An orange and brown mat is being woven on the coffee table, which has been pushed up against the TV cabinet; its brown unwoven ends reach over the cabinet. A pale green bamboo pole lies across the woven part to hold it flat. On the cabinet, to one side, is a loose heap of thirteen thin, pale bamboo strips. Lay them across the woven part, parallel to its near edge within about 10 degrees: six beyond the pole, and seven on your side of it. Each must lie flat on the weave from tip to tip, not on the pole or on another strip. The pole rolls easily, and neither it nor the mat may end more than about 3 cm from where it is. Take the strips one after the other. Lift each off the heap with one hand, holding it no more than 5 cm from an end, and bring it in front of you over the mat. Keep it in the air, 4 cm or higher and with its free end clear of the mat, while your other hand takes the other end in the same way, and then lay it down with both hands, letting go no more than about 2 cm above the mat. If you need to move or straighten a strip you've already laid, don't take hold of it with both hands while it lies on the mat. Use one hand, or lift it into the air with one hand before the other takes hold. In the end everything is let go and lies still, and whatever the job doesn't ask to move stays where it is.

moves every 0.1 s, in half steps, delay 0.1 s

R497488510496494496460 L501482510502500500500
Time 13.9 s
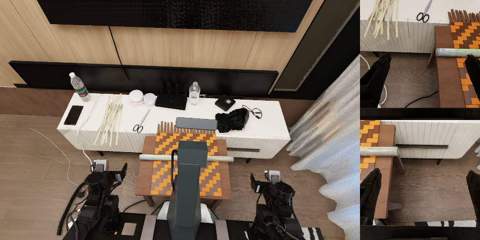C555 R594711327505549587600499495097 L428708339506542591600494496098

R495476518490490495460 L502466522502500502500
R489454541483482489460 L505456536500500504500
R484442559479474485466 L505460542496500504500
R480438582473470484478 L500460556492498507500
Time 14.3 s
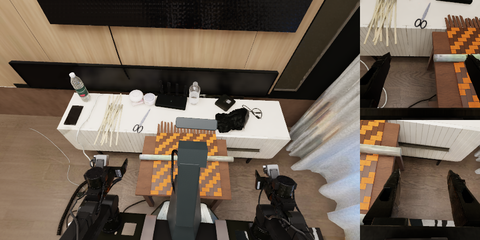C555 R592705331500553585600492505045 L429702343507541591600494495098

R475442596469464482492 L503458570490500507500
R476456608469464482500 L498460586490500507500
R472470614469462482500 L489464593491496509500
R458490617467456484500 L485474597488500505500
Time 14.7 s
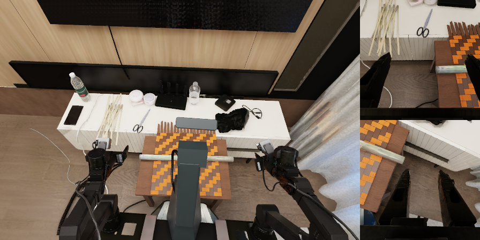C555 R587693348488566574593482532030 L429694357506546588600499494098

R454502620469456486500 L481480600490500503500
R448522618471456486500 L457492601490492507500
R446534616471456486500 L463500599490498503500
R438552609471456488500 L451508596490496503500
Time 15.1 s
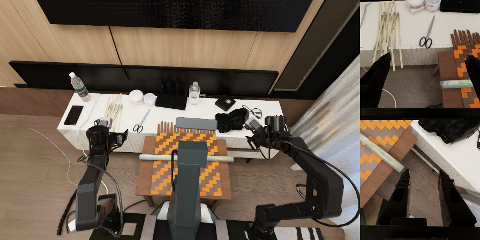C555 R579691368476579557576479562030 L427690376506552585600500492098

R433562605473456490500 L446512592490498503500
R428578593475454490500 L436518587492496503500
R426588585475454492500 L432522581492496501500
R421602570475454494500 L429528571492496501500
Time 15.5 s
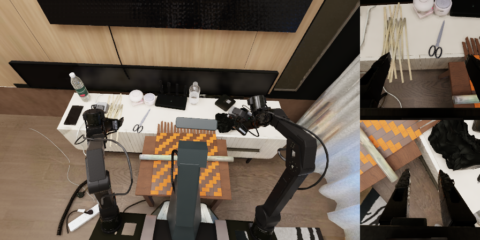C555 R567699386468587537551483584030 L417692393506556583600501492098

R418610562477454494500 L426528563494496500500
R421616544477456494500 L431528551496496500500
R422616532480458495500 L437526543496496500500
R433604517482466497500 L446522532
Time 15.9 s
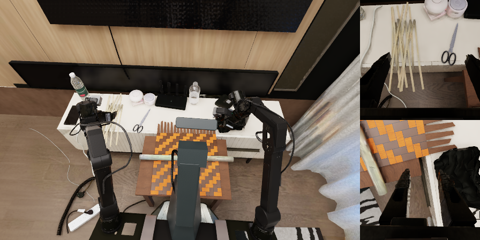C555 R553714397463591517522491597030 L406697404505559581600501493098

R442592508486472497500 L452520525496498498500
R458572501488478497500 L463516515
R468554498492484499500 L469512512
R484532499496492500500 L480508505
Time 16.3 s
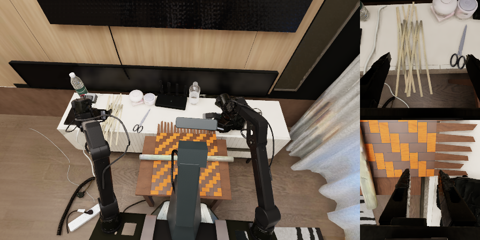C555 R543729398462593503503498600030 L399699409505560580600500493098

R494516498 L488506501
R500504500 L492502499
L494502498
L494502498
L494502498
L494502498
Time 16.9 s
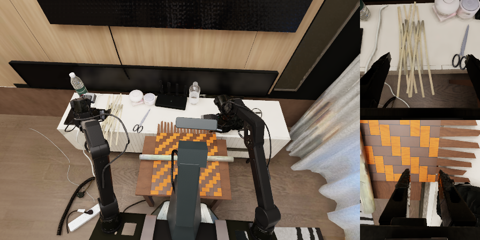C555 R542731398462592501501500600030 L397700409505560580600500493098

L496502498
hold
hold
hold
L490512495502500500460
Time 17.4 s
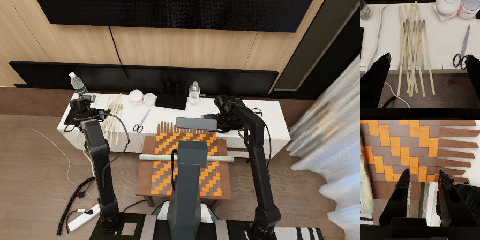C555 R542731398462592501501499600030 L397700409505560580600500494098

L479524491502502500460
L452552477504502500460
L434574469504504498461
L417592460504504498473
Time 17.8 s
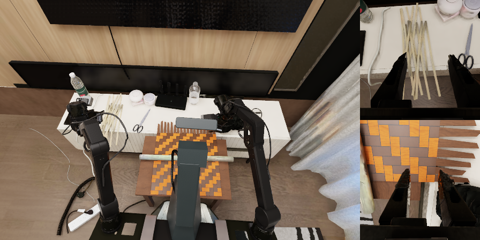C555 R542731398462592501501499600030 L392704408508556582599501490046

L413598458506504498488
L423584463506502500500
L438572468504502498500
L458546479
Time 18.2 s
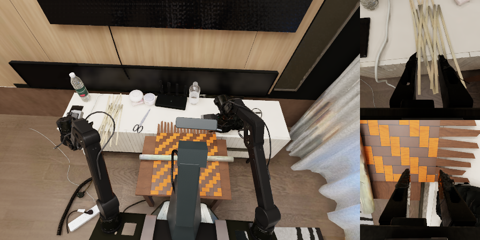C555 R542731398462592501501499600030 L377721401511553584599501486027

L471530486502502500500
L487514493
L496504496
hold
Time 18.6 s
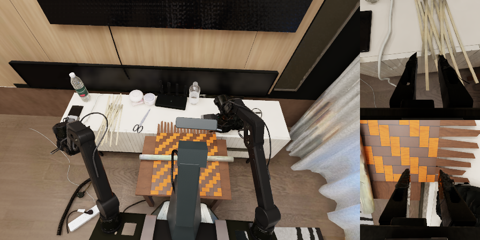C555 R542731398462592501501499600030 L372726399513552585599501485027

hold
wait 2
L502508498492498501490
L502514496486498501490
L504526494472498502494
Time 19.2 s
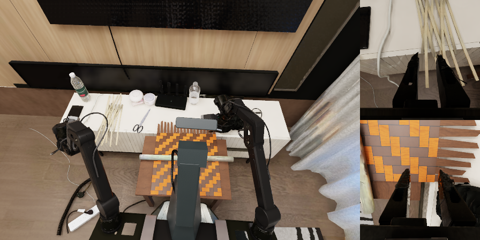C555 R542731398462592501501499600030 L372728398512555583599500486020

L504530496464500507500
L508542495454500505500
L508552493448500506500
L510556495450498504500
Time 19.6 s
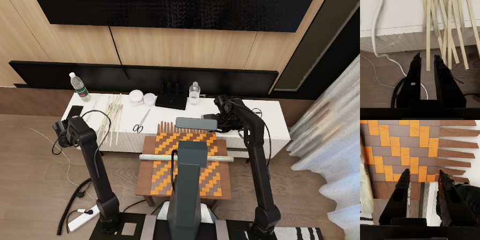C555 R542731398462592501501499600030 L371735395508573568599501487018

L508558495456498503500
L508564497470500502500
L506568502482502501500
L506566502490502499500
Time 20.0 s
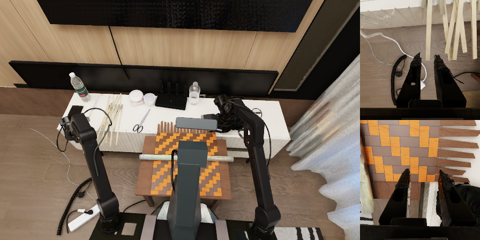C555 R542731398462592501501499600030 L371748393504590543599501489018

L504558502
L502538504
L502526502
L504514502
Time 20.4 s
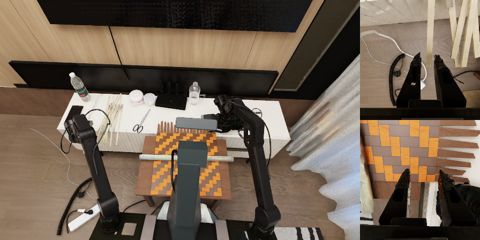C555 R542731398462592501501499600030 L371757393505592540599500488018

L504508502
L504504502
L504502502
L504502502
L504502502
hold
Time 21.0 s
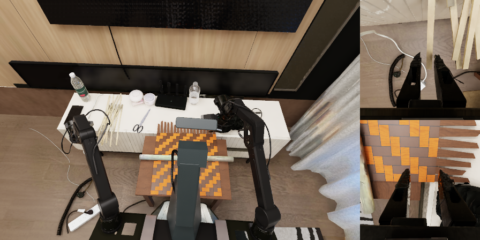C555 R542731398462592501501499600030 L372758393505592540599500488018

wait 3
L500504500
L500506500
L500506500
hold
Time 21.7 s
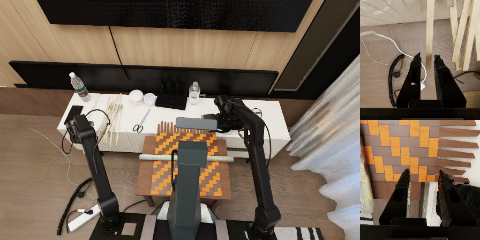C555 R542731398462592501501499600030 L372759393505592540599500488018

hold
hold
hold
L500500498502500502483
L500500498500500502483
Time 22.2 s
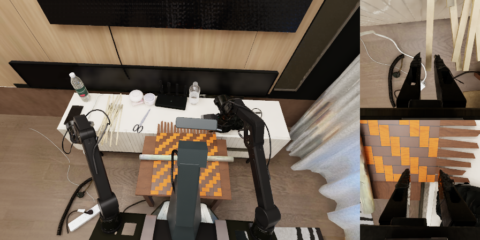C555 R542731398462592501501499600030 L372759394505592540599500488012

L502500498500500500494
L500498502500500500494
L500498502500500500494
L502482502
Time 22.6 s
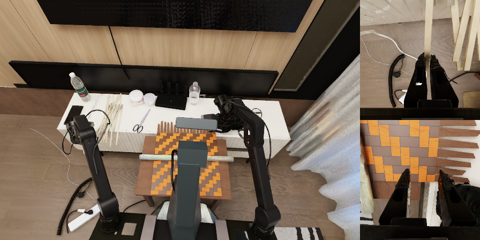C555 R542731398462592501501499600030 L372760393504592540599501488007

L500466500
L498452502
L496444506
L492460505
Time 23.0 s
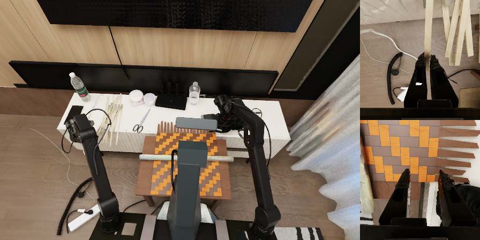C555 R542731398462592501501499600030 L373755393506592538599499488007

L492480505
L494494502
L496498500
L494498500
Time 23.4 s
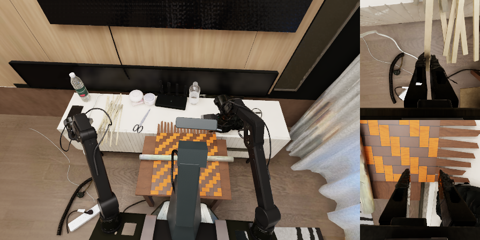C555 R542731398462592501501499600030 L373751393505592539599500488007

L494498500
L494498500
hold
hold
hold
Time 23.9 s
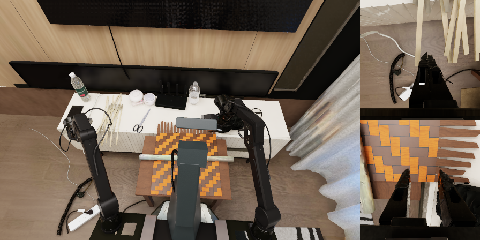C555 R542731398462592501501499600030 L373751393504592540599500488000

hold
hold
hold
L500512500502502500516
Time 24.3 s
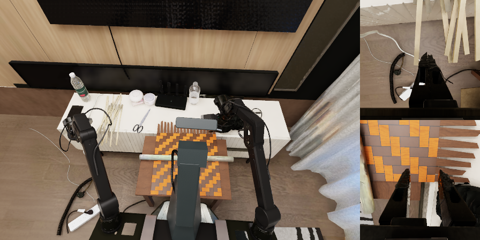C555 R542731398462592501501499600030 L372751393505592540599500488000

L500526498504502500516
L500540496502502500512
L503548492
L504540494
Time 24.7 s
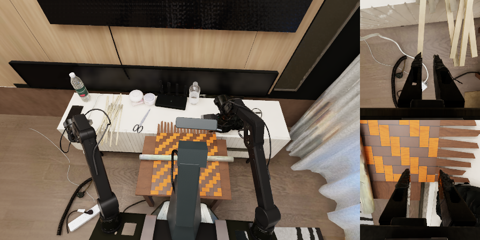C555 R542731398462592501501499600030 L371755394504591542599502487015

L508528497
L506514500
L506506500
L504504498
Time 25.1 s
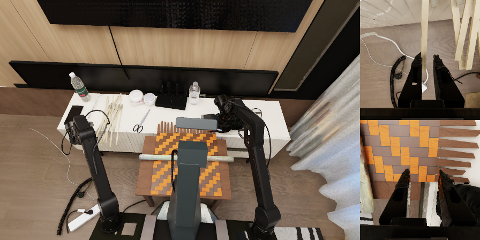C555 R542731398462592501501499600030 L371759393505591542599501486015

L506504498
L506504498
L506504500
L504502500
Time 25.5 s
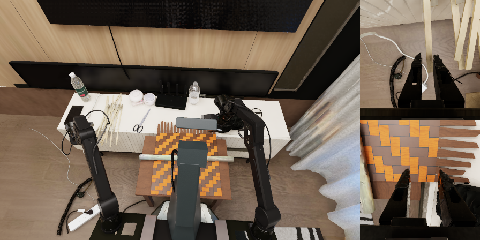C555 R542731398462592501501499600030 L371760393505591542599501487015

hold
hold
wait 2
L500500500500500500485
L500500502500500500485
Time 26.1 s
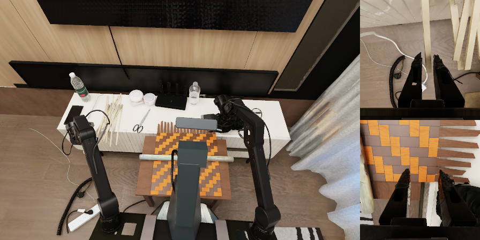C555 R542731398462592501501499600030 L372760393505591541599501487011

L500500500500500500494
L500500500500500500494
L500498500500500500494
L500484500
L500468500
L498452502
